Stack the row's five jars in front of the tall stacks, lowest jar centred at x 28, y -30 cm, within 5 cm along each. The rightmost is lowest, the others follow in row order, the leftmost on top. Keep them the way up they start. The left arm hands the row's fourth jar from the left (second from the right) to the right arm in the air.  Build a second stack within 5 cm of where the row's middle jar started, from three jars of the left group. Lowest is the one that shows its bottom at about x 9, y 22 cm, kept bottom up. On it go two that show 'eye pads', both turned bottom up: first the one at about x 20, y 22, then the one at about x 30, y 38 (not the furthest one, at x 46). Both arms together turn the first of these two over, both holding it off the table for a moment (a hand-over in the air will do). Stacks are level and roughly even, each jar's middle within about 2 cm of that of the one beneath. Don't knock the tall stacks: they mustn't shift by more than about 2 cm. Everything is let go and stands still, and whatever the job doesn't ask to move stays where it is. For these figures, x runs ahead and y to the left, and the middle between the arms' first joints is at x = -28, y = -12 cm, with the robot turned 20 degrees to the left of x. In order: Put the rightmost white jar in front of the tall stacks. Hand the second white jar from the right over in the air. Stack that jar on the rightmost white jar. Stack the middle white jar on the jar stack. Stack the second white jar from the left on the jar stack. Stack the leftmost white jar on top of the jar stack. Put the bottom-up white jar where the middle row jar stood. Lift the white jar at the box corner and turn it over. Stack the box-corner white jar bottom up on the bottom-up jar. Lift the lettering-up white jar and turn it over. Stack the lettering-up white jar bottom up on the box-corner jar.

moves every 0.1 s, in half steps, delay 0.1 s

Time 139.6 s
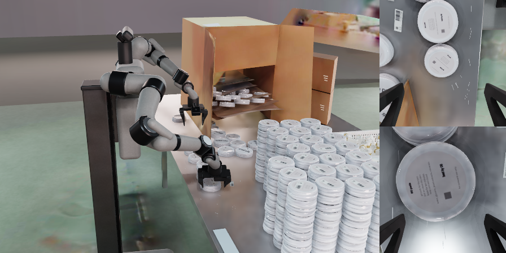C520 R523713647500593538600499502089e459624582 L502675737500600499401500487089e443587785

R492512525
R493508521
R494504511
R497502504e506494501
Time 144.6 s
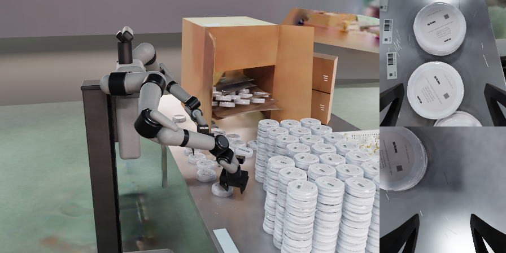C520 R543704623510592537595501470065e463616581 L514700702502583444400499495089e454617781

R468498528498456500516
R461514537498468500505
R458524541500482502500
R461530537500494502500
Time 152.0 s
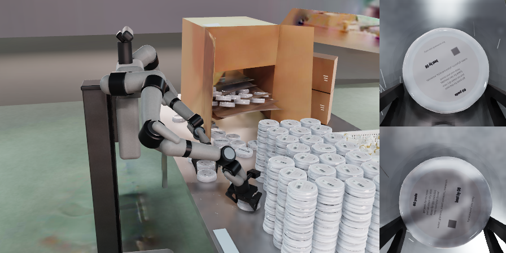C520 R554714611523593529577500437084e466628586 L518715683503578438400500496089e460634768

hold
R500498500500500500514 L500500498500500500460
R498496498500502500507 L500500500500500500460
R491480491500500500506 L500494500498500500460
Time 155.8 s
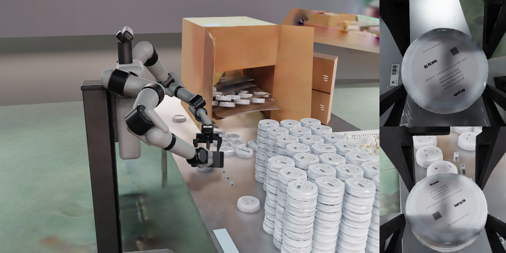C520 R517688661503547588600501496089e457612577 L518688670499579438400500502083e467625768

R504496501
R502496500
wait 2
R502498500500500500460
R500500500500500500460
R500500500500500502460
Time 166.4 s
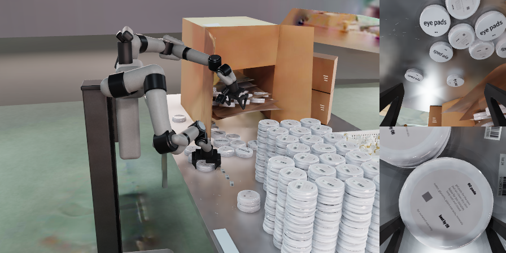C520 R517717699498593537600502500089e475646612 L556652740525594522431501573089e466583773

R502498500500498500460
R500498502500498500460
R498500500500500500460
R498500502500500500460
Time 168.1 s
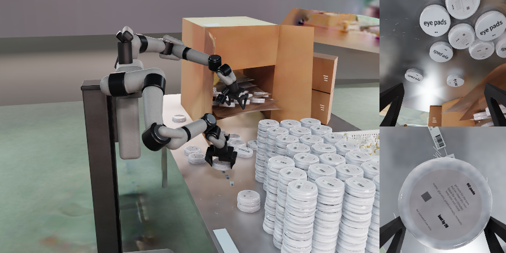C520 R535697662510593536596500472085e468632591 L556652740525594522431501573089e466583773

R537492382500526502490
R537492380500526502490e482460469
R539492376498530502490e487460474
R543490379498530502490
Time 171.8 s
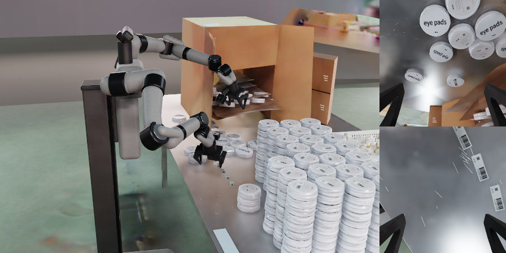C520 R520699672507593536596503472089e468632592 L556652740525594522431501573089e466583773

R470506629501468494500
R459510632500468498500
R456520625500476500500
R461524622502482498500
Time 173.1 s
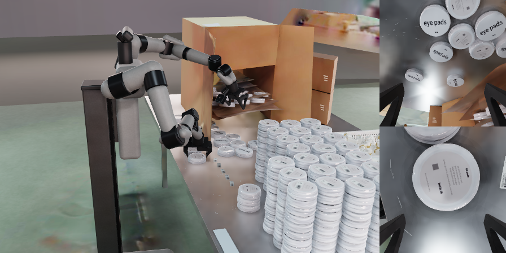C520 R507707713498593538600501501089e482644620 L556652740525594522431501573089e466583773

hold
hold
R502514500
R506526503
R506536513
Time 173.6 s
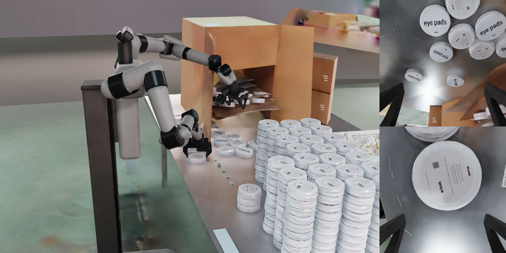C520 R507709713498593537600502501089e481644620 L556652740525594522431501573089e466583773

R505538523
R502526531
R500514532
R500502532
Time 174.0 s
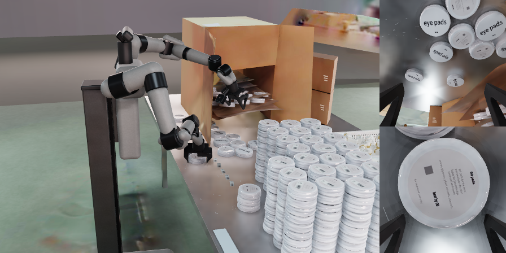C520 R507716716498593536600502500089e481647624 L556652740525594522431501573089e466583773

R502498529
R502498516
R501498508
hold
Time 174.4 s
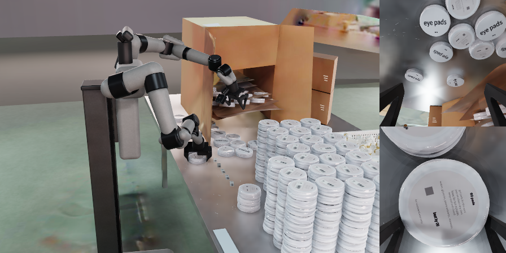C520 R507716720498593537600502501089e481648628 L556652740525594522431501573089e466583773

hold
hold
R502500502500500498460
R500500500500500498460
R500500500500500500460
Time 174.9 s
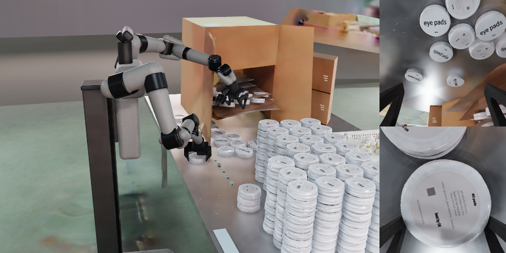C520 R507716720499593537600501501085e481648628 L556652740525594522431501573089e466583773

R500500500500500500460
R500500500500500500460
R501490496
R501480494
R502452488
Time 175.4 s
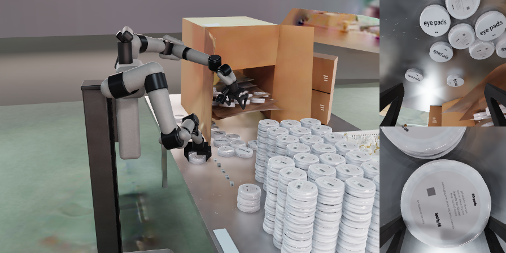C520 R507715720499593537600501501085e481648627 L556652740525594522431501573089e466583773

R502430482
R518430456500504500490
R526444433500510502490
R545466391498518502490
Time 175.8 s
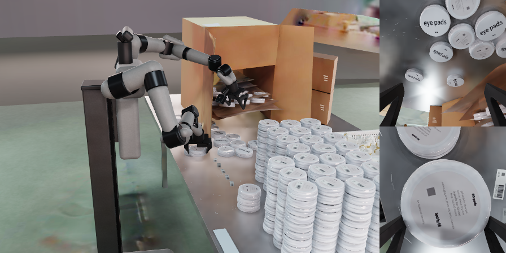C520 R509703716500592538600500499085e482644621 L556652740525594522431501573089e466583773

R552474374498522502490
R553480364498524502490
R542482371499522504490
R542482373499522504490
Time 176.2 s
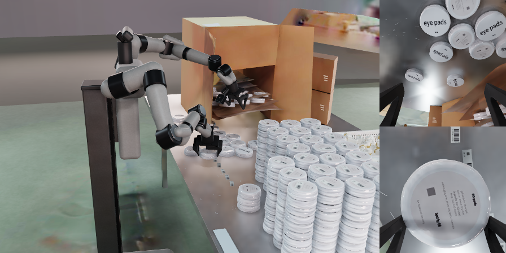C520 R521697691508593536599499483085e478637605 L556652740525594522431501573089e466583773

R546480371499522504490
R544480373499522504490
R542480375499520504490
R539480378501520504490e473434446
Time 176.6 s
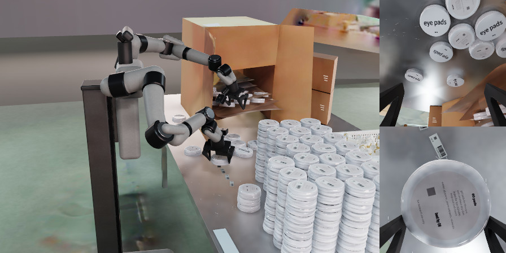C520 R533692665514593535594499466085e470629591 L556652740525594522431501573089e466583773

R541480377501522504490e478428453
R551480370498524502490
R557476367496524499490
R548480375500524502490
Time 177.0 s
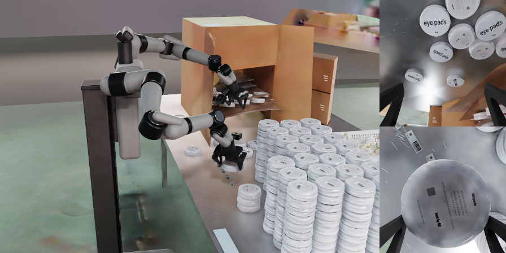C520 R543688641518593533588500452085e466618583 L556652740525594522431501573089e466583773

R548482375502526502490
R539498396502520502490
R531512420500514500490
R518528456502508500490
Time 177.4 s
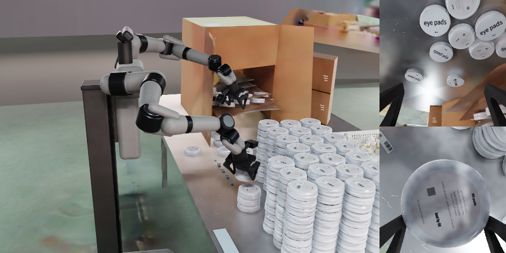C520 R552687617523593528578500438085e465612580 L556652740525594522431501573089e466583773

R513534478
R509530495
R504526501
R504510503
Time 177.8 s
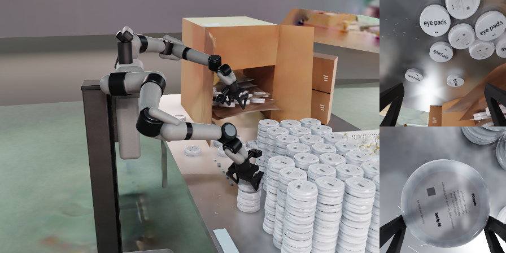C520 R554693611523593528577500436085e465615581 L556652740525594522431501573089e466583773

R503500505
R504496503
R504496503
R504496503
R502496502
R502496502
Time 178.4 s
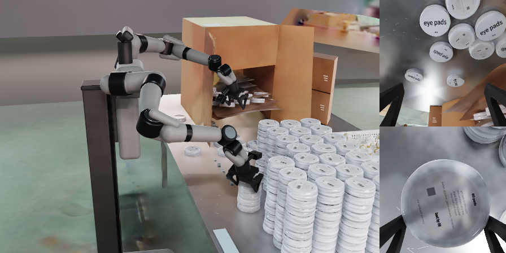C520 R554695611523593528577500436085e465617581 L556652740525594522431501573089e466583773

R502498502
hold
hold
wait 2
R500496500500500500514
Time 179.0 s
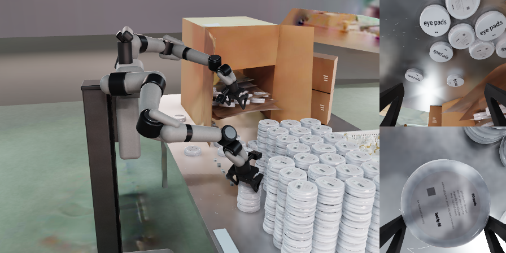C520 R554695611523593529577501436085e465616581 L556652740525594522431501573089e466583773

R498494500500500500505
R491478491
R485464480
R477454479
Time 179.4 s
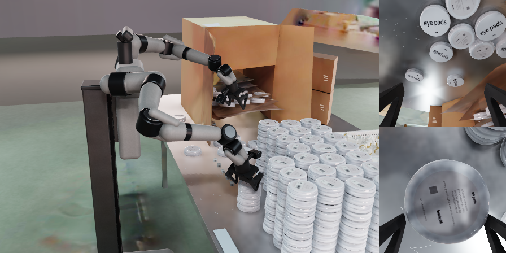C520 R554692611523593530577502436089e464614580 L556652740525594522431501573089e466583773

R470456486
R455478530
R453494562
R445506603500496502500
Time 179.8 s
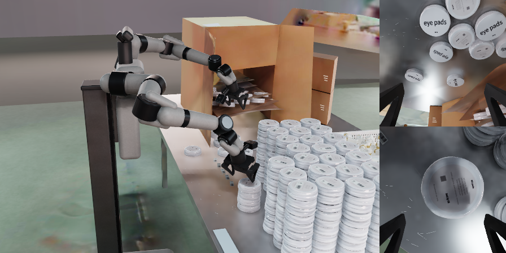C520 R549683613525592529577499436089e462602578 L556652740525594522431501573089e466583773

R442512615499494504500
R446516630504488503500
R455516633504482499500
R460518628505478497500
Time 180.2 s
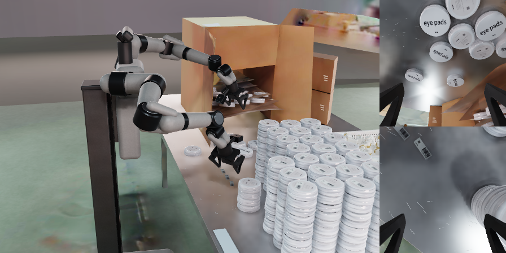C520 R537687637520593531581502442089e463611579 L556652740525594522431501573089e466583773

R462516630506474497500e525562536
R462514628505474497500e533550541
R464512628503476494500
R468512629505476495500
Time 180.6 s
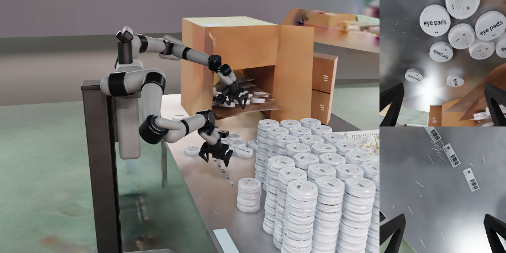C520 R527692663514592537590503458089e468625587 L556652740525594522431501573089e466583773

R464514628505476497500
R465516622503476496500
R462514630505474497500e546532573
R462516628504474499500e546528579
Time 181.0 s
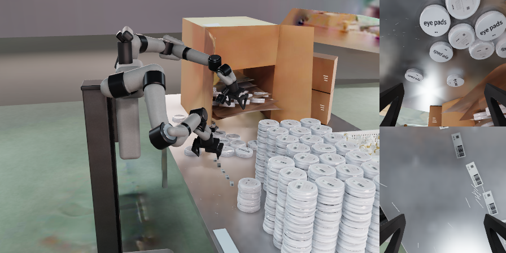C520 R518696689509590542597503475089e475635600 L556652740525594522431501573089e466583773

R466516627505476497500
R466514630507476495500
R455516633506474499500
R458522625504480499500
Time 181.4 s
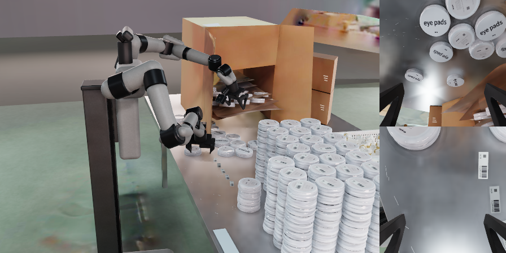C520 R510701713502589545600502492089e482641616 L556652740525594522431501573089e466583773

R465526618505486497500
R471526589502492498500
R475524561
R490512529
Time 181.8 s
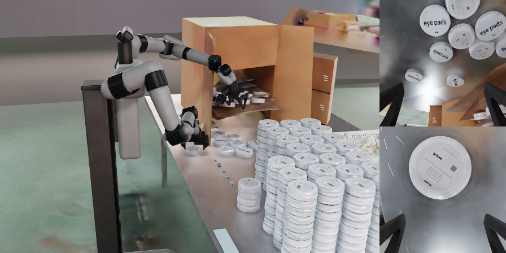C520 R504706734498589546600501502089e485646633 L556652740525594522431501573089e466583773

R495506507
hold
hold
hold
hold
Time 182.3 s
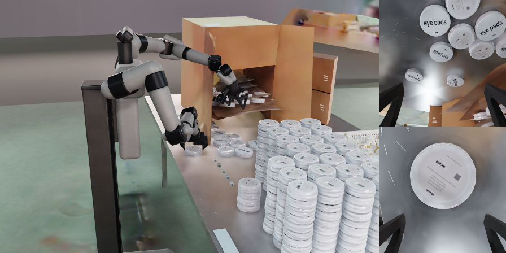C520 R503707736498589546600501501089e484647636 L556652740525594522431501573089e466583773

hold
hold
R499514504
R499524510
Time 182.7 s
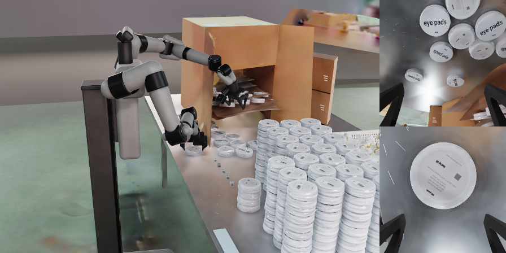C520 R503708736499589546600501501089e484647636 L556652740525594522431501573089e466583773

R497534520
R496538526
R498528530
R496516532
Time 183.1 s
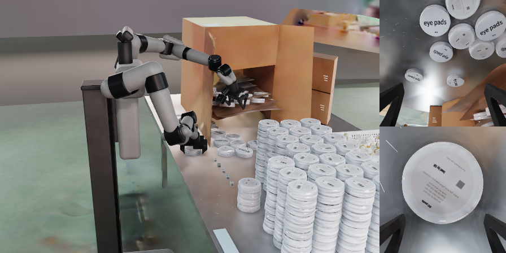C520 R503714739499589546600501501089e483649640 L556652740525594522431501573089e466583773

R500502530
R498498528
R500498516
R499500506
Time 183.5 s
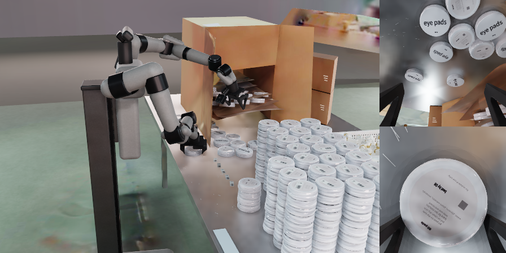C520 R502716744499589546600501501089e482649645 L556652740525594522431501573089e466583773

R500500500
hold
R500500500500500500460
R500502500500500500460
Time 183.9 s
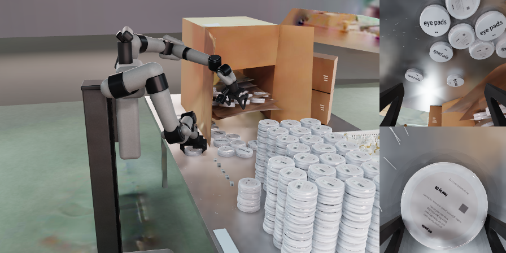C520 R502715744499589546600501501087e482649645 L556652740525594522431501573089e466583773

R500500500500500500460
R500500500500500500460
R500500500500500500460
R498492498
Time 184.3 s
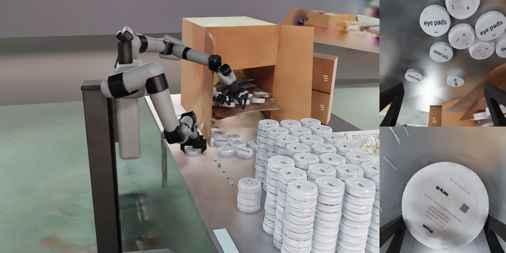C520 R502715744499589546600501501086e482649645 L556652740525594522431501573089e466583773

R498482498
R499456494
R499434490
R513432467502504500490
R522442446500508500490
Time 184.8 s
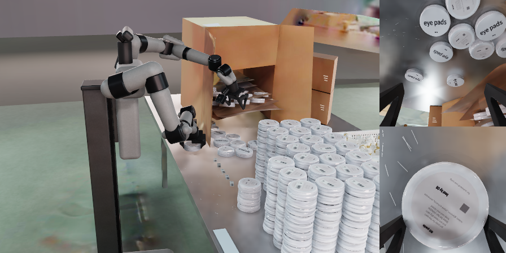C520 R501706744499588547600501502086e483648642 L556652740525594522431501573089e466583773

R542464405498514500490
R551474382498518502490
R555480368496520501490
R551480368496520499490
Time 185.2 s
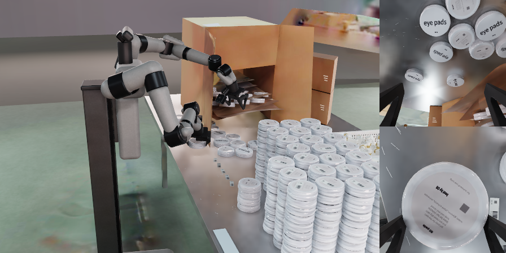C520 R509698726503588548600501492086e483645627 L556652740525594522431501573089e466583773

R546476371498518500490 L500504500
R546478371498518502490 L498510500
R544480371500518502490 L492538499
R540478374500518502490 L486568496
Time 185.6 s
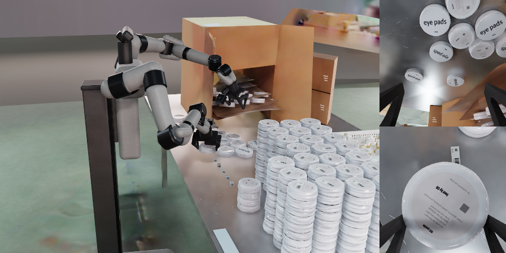C520 R521693701511588546598499478086e479639608 L556653740526594523431502573089e467584773

R538480376499518504490 L477604493500498502500
R537480378499518504490 L475620490500496502500
R539478376498518502490 L474626484
R535478378500516502490e473414436 L474626482498498502500
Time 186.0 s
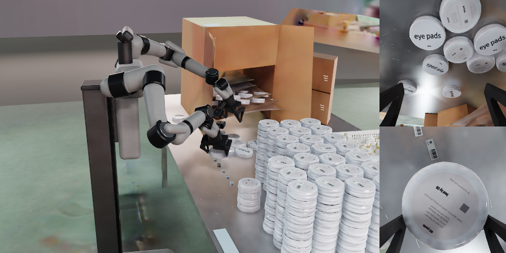C520 R531688676517588544594499465086e472629592 L552673741525594524430501571089e467591773

R537478378499516504490e476402442 L473624488
R546476371498518502490 L469624488498496500500
R555472368496520497490 L454608479
R542478375498520502490 L441592478
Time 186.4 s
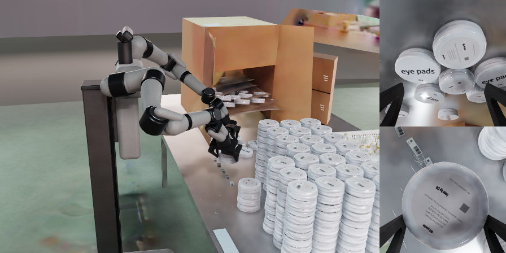C520 R540682652522588542589500454086e467613582 L546697740524594525428501569089e469603772

R538486376499522504490 L448558481
R544484373500522502490 L460532482
R543492379498520502490 L484510488
R542502389500516502490
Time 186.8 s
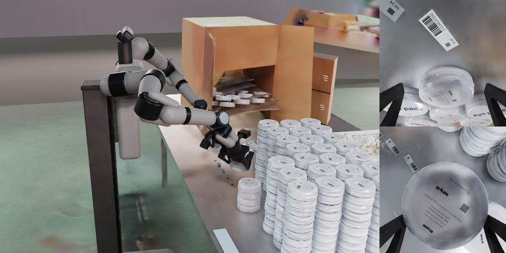C520 R549680627527588538581500441086e464600579 L537708736523594524428500569089e468609772

R529512423502510500490
R522514446
R511506479
R506496499
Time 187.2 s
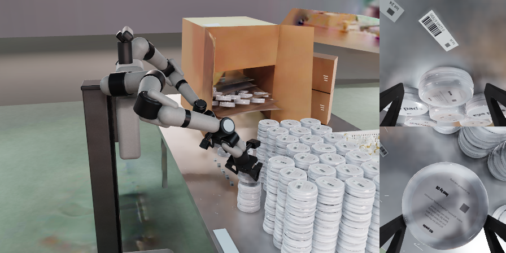C520 R554683611529589535577501436086e464600578 L537708736524594524428501569089e468609772

R505492507
R505490505
R505492505
R505492505
R504492503
R504496503
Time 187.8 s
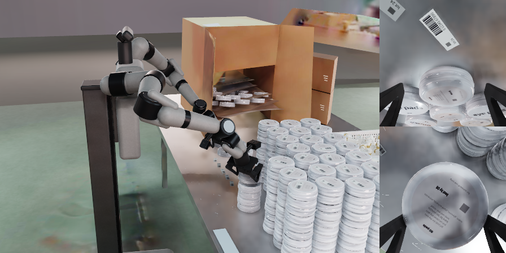C520 R554683611529589535577500436086e464600578 L537708736524594524428501569089e468609772

R502496500
hold
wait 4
R500512500 L503510508
R500524500 L506522515
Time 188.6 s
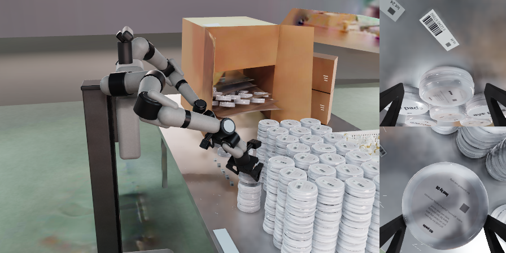C520 R555683611529589536577500436086e464600578 L537708736524594523428502569089e468609772

R498528502 L511536520
R494530497 L515542520
R494522499 L521530509
R496514499 L521518509
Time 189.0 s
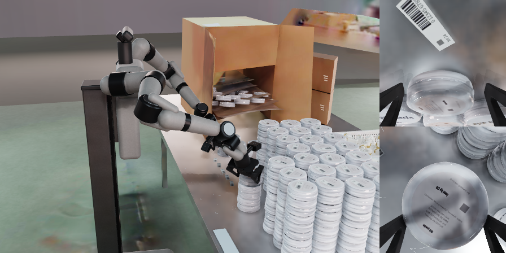C520 R555686612530588536577500436086e464603579 L539714741524594525427501569089e468612771

R496510499 L519508509
R494510497 L517502508
R494510497 L510502501
R494510497 L506500497
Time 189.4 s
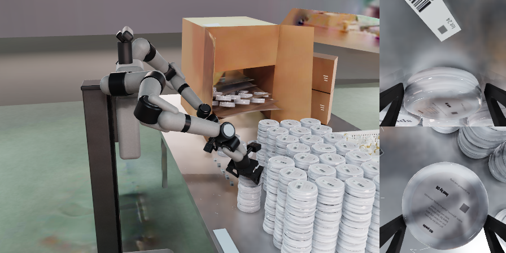C520 R555686612530588536577500436086e464604579 L542716744524594524427501569089e469613770

R496506497 L503502494
R498504500 L503500494
L503500496
L503500496
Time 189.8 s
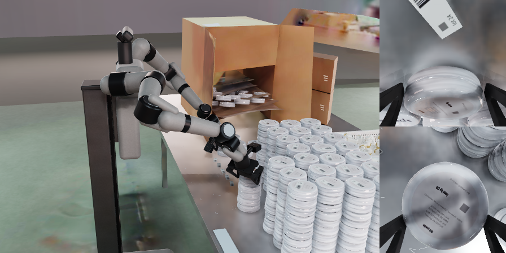C520 R555686611530588536577500436086e464604579 L542716744524594524427501569089e469613770

hold
hold
hold
hold
R498498500500500500514 L500500500500500500460
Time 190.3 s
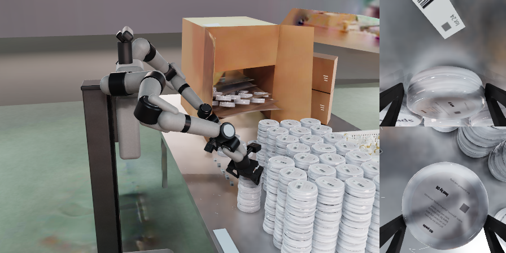C520 R555687611530588536577500436086e464604579 L543716744524594524428501569089e469613770

R498496500500500500505 L500500498500500500460
R493482493 L498490498500500500460
R488468484 L494480497500500500460
R475454476500498500500 L488452496500498500460
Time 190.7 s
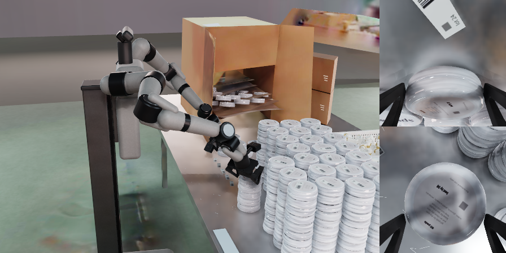C520 R554685611530588537577501436089e463601579 L542715743525594523428502569086e469613770

R467446473502494500500 L486428500
R461452487508484497500 L478434485
R461458503515474492500 L467452463
R451470521523466491500 L443482419
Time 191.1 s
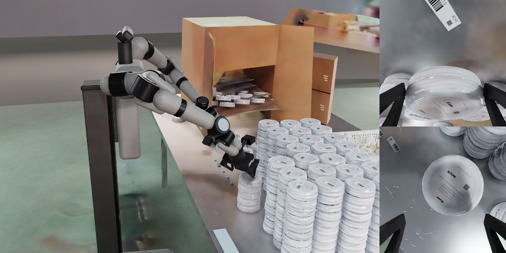C520 R548676609529585545583502444089e461585579 L539704738526594523428503569086e467607772

R446474527527460492500 L428500395
R446476527527458492500 L428504377
R448476523526458489500 L429502371
R448480525526462489500 L437514388
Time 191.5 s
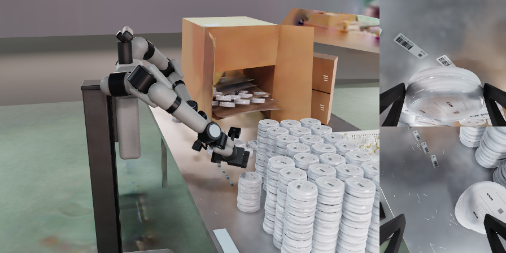C520 R538670616517571569596504472089e460579580 L525704718524594524427502568086e470610769

R450484523523464491500 L445526405
R463490517517472494500 L466538439
R476492515513482496500 L480546469
R487498508506492499500 L491538491
